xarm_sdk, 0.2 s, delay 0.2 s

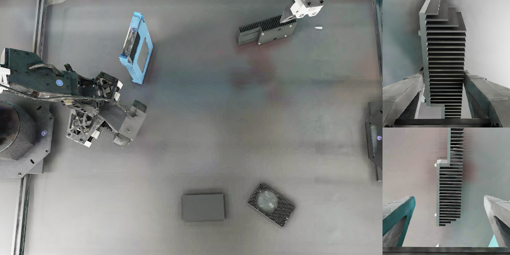R 276 -152 130, -9 28 -96, 95 32 0, 63. L 34 232 53, 0 -1 -100, -91 41 -1, 34. Camera -158 2 784, 23 4 -97, 2 -100 -4
right.set_servo_cartesian([276.4, -152.2, 130.4, -180.0, -16.9, 108.9])
right.set_gripper_position(845)
left.set_servo_cartesian([34.1, 232.4, 53.2, -179.6, -0.7, -114.4])
left.set_gripper_position(453)

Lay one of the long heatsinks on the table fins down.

right.set_servo_cartesian([276.4, -152.2, 130.2, -180.0, -16.9, 109.0])
left.set_servo_cartesian([13.8, 213.7, 97.5, -181.9, -0.8, -104.3])
left.set_gripper_position(0)
